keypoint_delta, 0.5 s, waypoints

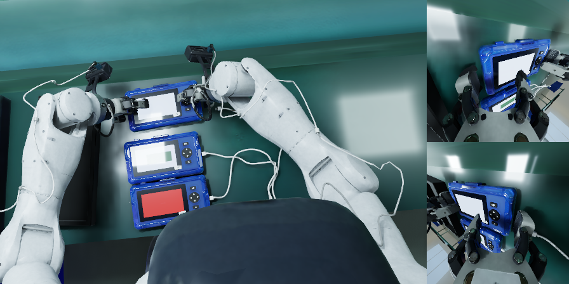R -63 1001 295, -50 86 9, 86 49 16, 74. L -222 1003 268, 44 86 25, 86 -49 15, 75. Camera 1036, 0 99 17, 100 0 0

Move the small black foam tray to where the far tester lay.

R507472501496498498504502501 L494475498503499502495502500
